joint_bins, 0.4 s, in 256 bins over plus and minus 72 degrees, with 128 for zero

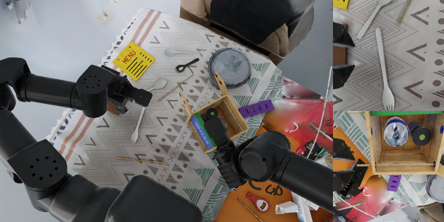R joints -127 -37 125 -133 -149 50 -69, 358 -183 189, 43 -27 -86, 73 -47 50, 19. L joints -62 76 -81 -143 0 72 -68, 299 274 55, 0 0 -100, -100 -7 -1, 34. Camera 164 18 1035, 19 11 -98, 49 -87 0

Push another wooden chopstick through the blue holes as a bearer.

127 119 128 125 133 134 134 48 128 128 128 128 128 128 128 84
